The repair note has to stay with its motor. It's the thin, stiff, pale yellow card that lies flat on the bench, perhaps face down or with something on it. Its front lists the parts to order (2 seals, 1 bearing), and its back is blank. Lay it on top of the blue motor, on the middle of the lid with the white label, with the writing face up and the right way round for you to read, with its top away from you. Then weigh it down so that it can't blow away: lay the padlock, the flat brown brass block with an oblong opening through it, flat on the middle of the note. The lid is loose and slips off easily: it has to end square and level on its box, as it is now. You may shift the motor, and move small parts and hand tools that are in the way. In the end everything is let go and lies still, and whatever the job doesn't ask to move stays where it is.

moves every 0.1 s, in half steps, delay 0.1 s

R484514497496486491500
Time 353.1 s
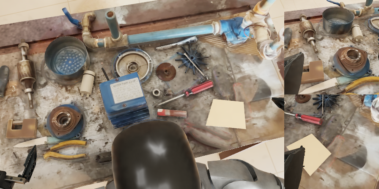C571 R583653308445561557575506566080e590642245 L431654275514528595599496486080e444672217

R469528491492470480500
R442554485486444462500
R422572481481424449500e502458519
R415584477476414443500e501446531
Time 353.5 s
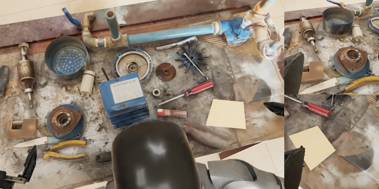C571 R577659307444571543561500579080e590641246 L431654275514528595599496486080e444672217

R413580476477414446500
R430576482486432462500
R454578486490452471500
R479568491493476484500
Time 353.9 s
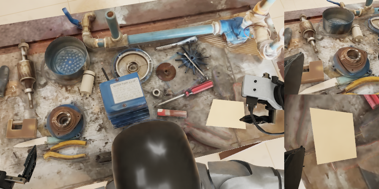C571 R564673303457590508518500598080e590633253 L431654275514528595599496486080e444672217

R491554494495488493500
R501530496
R500514498
hold
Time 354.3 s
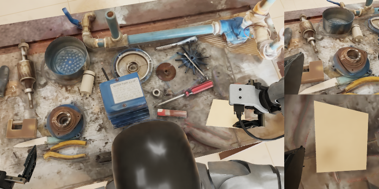C571 R561681302461592502510502599080e590632256 L431654275514528595599496486080e444672217

hold
hold
hold
R517514498507500497500
R530526494513500499500
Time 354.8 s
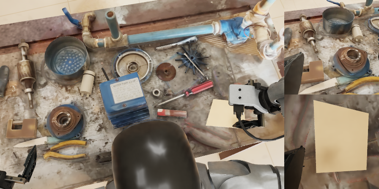C571 R562682302461592503510501599080e590632255 L431654275514528595599496486080e444672217

R532532493515500499500
R526530495511498498500
R515528497506498499500
R509526498
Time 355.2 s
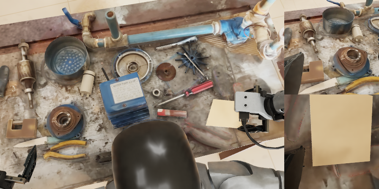C571 R567687301462592509510494599080e591634251 L431654275514528595599496486080e444672217

R502524500
R500522502
R498514502
R498506502
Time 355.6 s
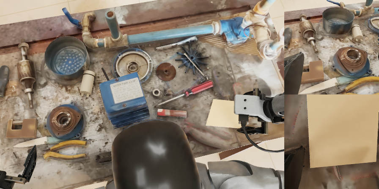C571 R567691301462592510510493599080e591635251 L431654275514528595599496486080e444672217

hold
hold
R498502502
R498504502
R498504500
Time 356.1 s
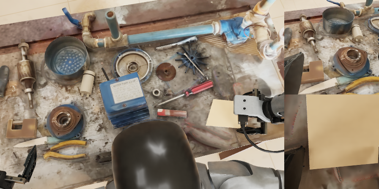C571 R567691301461592510510493599080e591635252 L431654275514528595599496486080e444672217

hold
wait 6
R501502504
R503500507
R503500513
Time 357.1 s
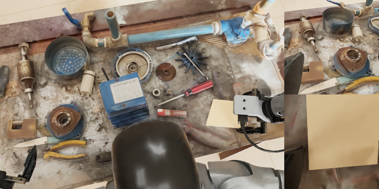C571 R567691302461592509509494599080e591635252 L431654275514528595599496486080e444672217

R504500517
R503500515500498500500
R499500512500496500500
R498502508496498501500
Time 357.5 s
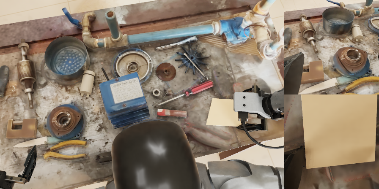C571 R568691304462592509507493600080e591634255 L431654275514528595599496486080e444672217

R497504505491500502500
R499506504489502504500
R498506502489502504500
R500504500493504503500
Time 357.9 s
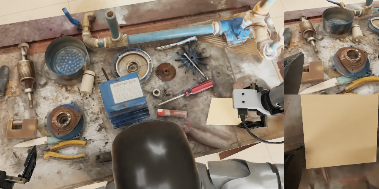C571 R568692305462592503505498600080e590633258 L431654275514528595599496486080e444672217

hold
hold
hold
R500502502498500502500
R502504502496496501500
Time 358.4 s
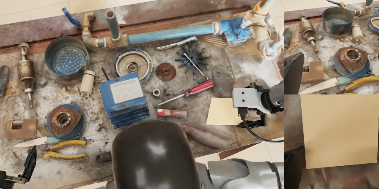C571 R568692305462592502505500600080e590632260 L431654275514528595599496486080e444672217

hold
hold
R501502496
R501502496
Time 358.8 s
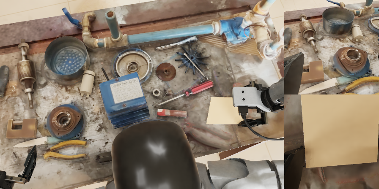C571 R568692305462592500503501600079e590632261 L431654275514528595599496486080e444672217

R501502496
R501502496
R501502496
R501502496
R501502496
R501502496
R500502500500504502500
R502502502502502500500
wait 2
R502502500502502500486
R502502500502502500486
R500502502502502500489
R502502502500502500489
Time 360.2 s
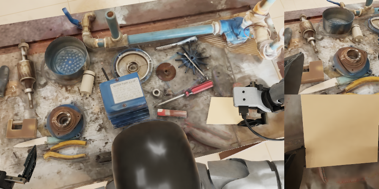C571 R568692305461592501503501600078e590632261 L431654275514528595599496486080e444672217

R502502502500502500489
hold
hold
hold
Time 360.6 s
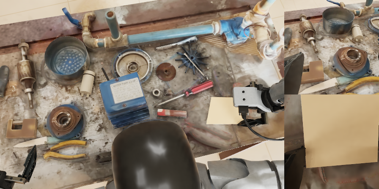C571 R568692305461592500503501600078e590632261 L431654275514528595599496486080e444672217

hold
R500472502
R500444502504500501490
R486408517523490505490 L508504518501498515500
R472390533543482508490 L514506536502498527500
R454378549571472514490 L526510551503500540500e506514512
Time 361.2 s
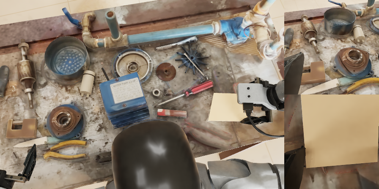C571 R567683306459591506503495600078e590634257 L431654277512527595599499487080e444673217

R439372562592462519490 L529510556503500544500e507510506
R423376559603456525490 L542506550505510540500
R415384551604454529490 L543500546506514536500
R404396536601454535490 L558494542509528535500
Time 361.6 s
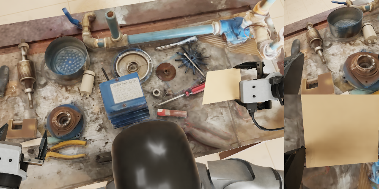C571 R557662316443572540489445583078e591641253 L435656285505528596597523488080e444674219

R396408526598452538490 L578486544508542537500
R383414509597454532490 L609464537515568532500
R374416494599458524490e490540543 L631452527519586525500
R367416479599470514490e490530545 L634434514529588500480
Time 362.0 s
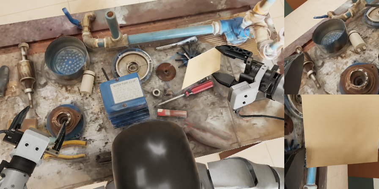C571 R539644322420526554491405531078e590650257 L449653292527526593583543464080e442669216

R364418467597476507490 L627422508533582479480e467494556
R373424463588486501490 L606418503535566461467e480506553
R385432464580494499490 L587420503536554451477
R405446466564498498490 L570432509528536455480
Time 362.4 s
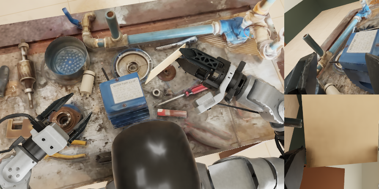C571 R516629316412491547495404473078e588653267 L470640295567503574565546440046e436668226

R422458472552500497490 L564448516520526466490
R448474484533500497490 L551470520508516481495
R463486490523500499490 L539484519504508491500
R480498496511500498490e487506520 L522494513
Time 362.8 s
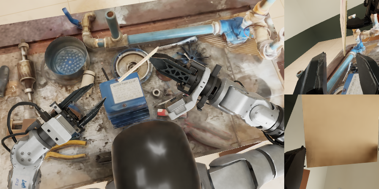C571 R504621312411479541495416446078e585649277 L479631298575482564565541436031e435671235

R490500498506500499490e492508510 L511496505e493490503
L504496499e495492497
R497498497 L503494497
R497498495 L501492496
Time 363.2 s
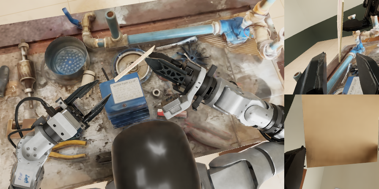C571 R502621312412477541495417444078e584650279 L481632300575482564565541436031e434669237

R497498495 L500494498
L500494498
L500494498
L500496498
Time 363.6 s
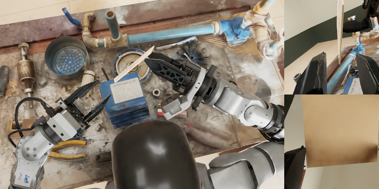C571 R502621311411477540495418443078e584650279 L481631299575481563565541436031e434669237

hold
hold
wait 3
L513496507
L524490513
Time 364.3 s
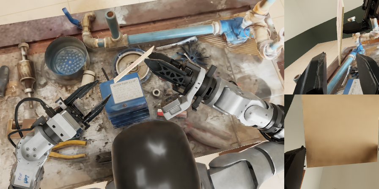C571 R502621311411477540495418443078e584650279 L481630299575480563565541436031e434669237

L531494519
L531500519494502499500
L525504518494502499500
L521506517
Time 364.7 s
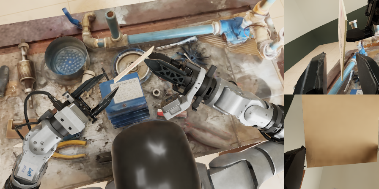C571 R502621311411477540495418443078e584650279 L486628302575479563565542437031e432666242

L512508511496500501469e494486507
L505508507496500501469e494488499
L502504502498500500483
hold
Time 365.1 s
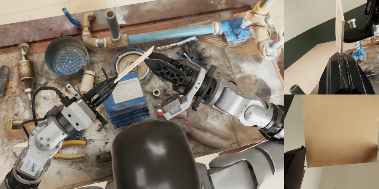C571 R502621311411477540495418443078e584650279 L488628303575481563564542436001e431664244

hold
hold
hold
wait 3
R500498500500500500514
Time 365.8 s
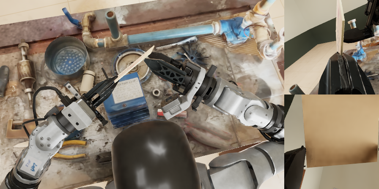C571 R502621311411477540495418443078e584650279 L488628304575480563565541436001e431664244

hold
hold
hold
hold
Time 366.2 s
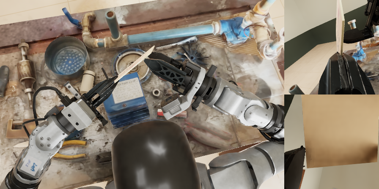C571 R502620311411477540495418442079e584650278 L488628304575480563564541436001e431664244

hold
R516504493
R532508485
R546508479
R551504474 L493494505
R543498473505498503500 L486502499509492516500
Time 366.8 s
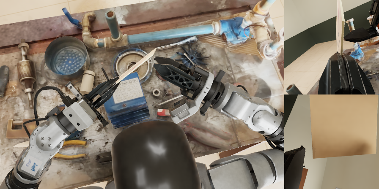C571 R507623309411479541493417444079e587652272 L489629303576481562563541434001e431664244

R536498477 L477510495513484532500
R521496488 L461520491526472559500
R509498496 L450526487534466577500
L441528487540462589500e501484439
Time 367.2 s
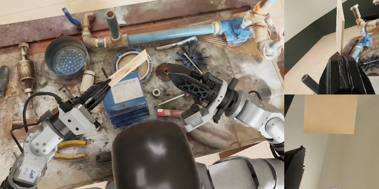C571 R513623306411477540494419441079e588656265 L484632303572492569560558444001e431662238

R503502503 L437526488543462594500e507494440
R503502503e495512503 L438526492543466592500
R503502503e495514503 L439528497542468587500
R502504502 L436538510535472580500
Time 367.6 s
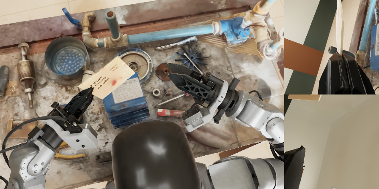C571 R513623306411477540495419441079e587656265 L473638301556509583529591471001e432662228

R500506502 L434546522530476574500
R500504502 L447552535521496552500
L457556546514512530500
L491546531508538510500
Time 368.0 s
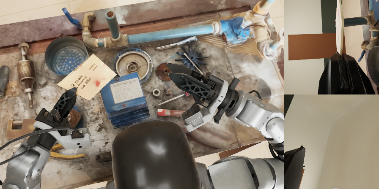C571 R513623306411477540495419442079e587657265 L463644304543511589495599490001e435665225

L517538514504552499500
L543522493503566488500
L560512479502576482500
L559514472500570482500
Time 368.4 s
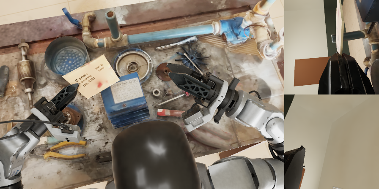C571 R513623306411477540495419442079e587657265 L465649308568507573493600497001e432664233

Re494510507 L551524473500560484500
Re494512507 L531532480498538489500
L517534487499520494500
L506522493498508498500
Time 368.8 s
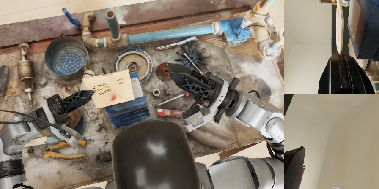C571 R513623306411476540495419442079e586659266 L473653305587500549501600499001e432665242

L505508497
hold
L502494498
L502494498
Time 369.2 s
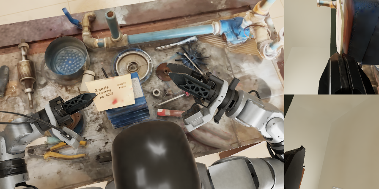C571 R513623306411477540495419442079e586659266 L473656304588500547502600497001e432666243

L502494498
L502494498
L502494498
L502496498
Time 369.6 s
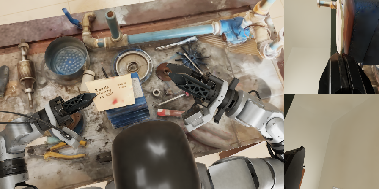C571 R513623306411477540495419442079e586659266 L473656304588500547501600498001e432666243

L500496498
hold
hold
hold
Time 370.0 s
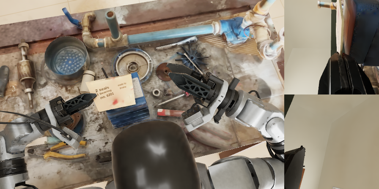C571 R513623306411477540495419442079e586659266 L473655304588500547501600498001e432666243

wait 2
L502506500
L505512503500498500500
L505516503
L504520501
L500516502
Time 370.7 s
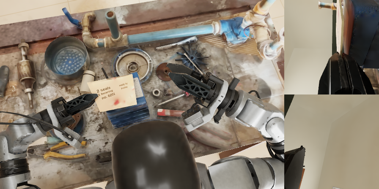C571 R513623306411477540495419442079e586659266 L474656304588498547502600499001e433668243

L500512500
L498508502498498502516
L498506502498498502516
L500506500498498502512
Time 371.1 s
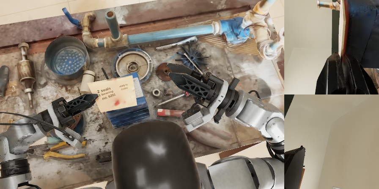C571 R513623306411477540495419442079e586659266 L474657304588499547502600499010e433668243

L500506500
L500504500
hold
hold
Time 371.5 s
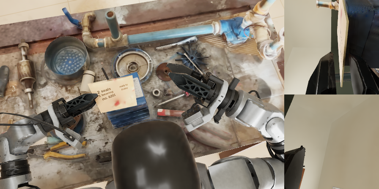C571 R513623306411477540495419442079e586659266 L474657304588500547501600498016e433668243

L491502496
L480502489
L474500488
L476496487
L485494493
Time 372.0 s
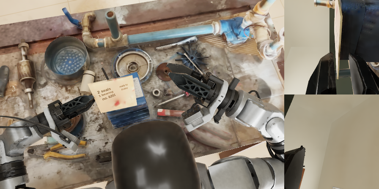C571 R513623306411477540495419442079e586659266 L471658303588501548500600498016e433667242

L493496496
L496494499
L498496500
L498494500
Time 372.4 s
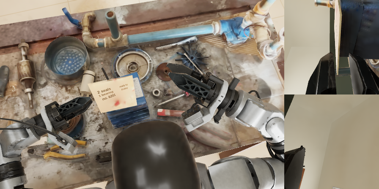C571 R513623306411477540495419442079e586659266 L470658302588501548500600498016e432667241

L498496500
L500496500
hold
hold
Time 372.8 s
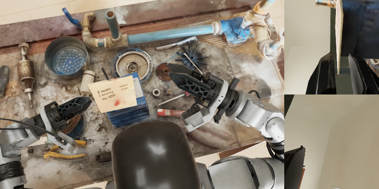C571 R513623306411477540495419442079e586659266 L470658302588500548501600498016e432666241

L500498500482502490484
L500500502462502479484
L501502504436500465495
L503506505424498456500
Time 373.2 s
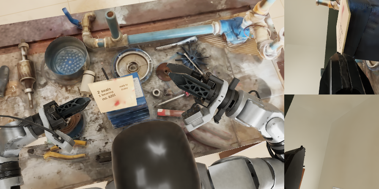C571 R513623306411477540495419442079e586659266 L469657302588501547507599485000e431662240

L503504505429498460500
L501502506442498465500
L507502506464500478500
L515504505480500489500
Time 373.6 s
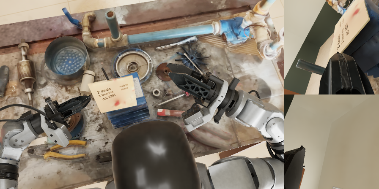C571 R513623306411477540495419442079e586659266 L469657303588500548527583451000e428655238

L521506505492500498500
L523504505
L522506503
L522504503
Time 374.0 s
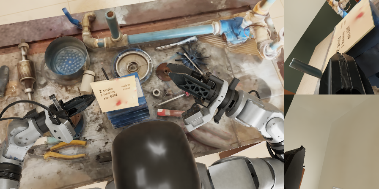C571 R513623306411477540495419442079e586659266 L472658304587499549531579446000e428654239

L514504501
L508504502
L502504500
L502504500
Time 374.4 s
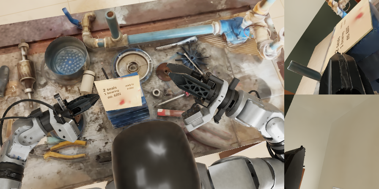C571 R513623306411477540495419442079e586659266 L474658304587499549530579446000e428655239

L502504498
L502504498
L502504498
hold
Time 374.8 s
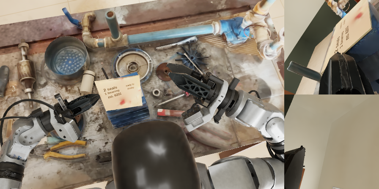C571 R513623306411477540495419442079e586659266 L475658304587500548530579446000e428655239

hold
hold
hold
L479502491
L461504481
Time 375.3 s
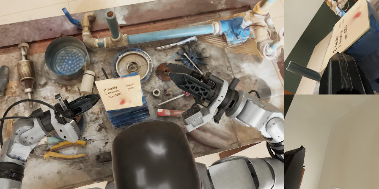C571 R513623306411477540495419442079e586659266 L475658304588501548529579446000e428654239

L444500485495504505500
L441494497489508512500
L447496517481512520500
L453502528472514524500
